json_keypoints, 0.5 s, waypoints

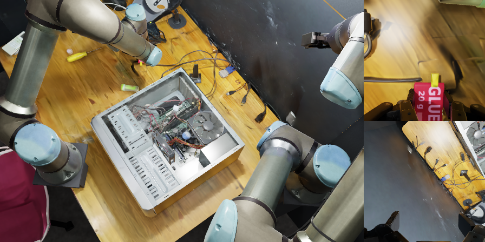R 256 -349 623, 49 0 -87, 0 100 1, 88. L 585 227 24, 0 1 -100, -5 100 1, 45. Camera -298 -14 1329, 40 2 -92, 7 -100 1
{"right": {"points": [197.2, -349.4, 728.0, 255.7, -402.7, 623.0, 255.8, -295.2, 623.5]}, "left": {"points": [584.8, 226.4, 144.2, 583.5, 259.5, 24.4, 586.8, 194.9, 24.0]}}

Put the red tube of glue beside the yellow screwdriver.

{"left": {"points": [585.0, 225.2, 164.2, 584.0, 251.4, 44.2, 586.6, 199.0, 44.2]}}
